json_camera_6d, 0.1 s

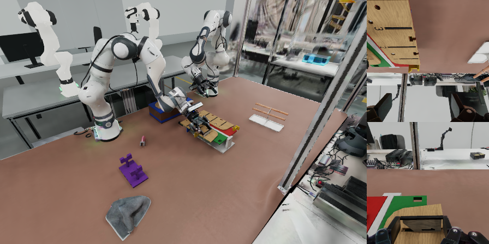R 145 59 1054, 63 72 -30, -72 40 -57, 65. L 210 -193 1206, 59 78 -19, 72 -41 56, 85. Camera 775, 0 -82 -58
{"right": {"position": [0.145, 0.059, 1.054], "rotation": [0.288, -0.573, -0.768, -0.723, 0.396, -0.566], "gripper": 0.065}, "left": {"position": [0.210, -0.193, 1.206], "rotation": [-0.360, 0.468, 0.808, 0.723, -0.407, 0.558], "gripper": 0.085}}

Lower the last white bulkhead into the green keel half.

{"right": {"position": [0.134, 0.063, 1.052], "rotation": [0.310, -0.561, -0.768, -0.723, 0.386, -0.573], "gripper": 0.080}, "left": {"position": [0.210, -0.193, 1.206], "rotation": [-0.360, 0.467, 0.808, 0.723, -0.408, 0.558], "gripper": 0.085}}
